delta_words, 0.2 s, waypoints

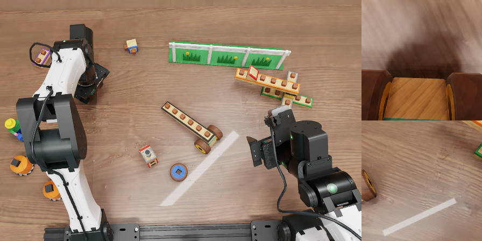R 216 737 224, -23 72 66, 93 -3 35, 93. L -278 863 405, -15 99 8, 48 0 88, 76. Camera 903, 0 94 33, 100 0 0

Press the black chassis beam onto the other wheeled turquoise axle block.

R left 1 up 1 away 1 tipaway 0 L right 50 up 30 near 10 tipnear 3 ccw 1 tipright 8 close 41
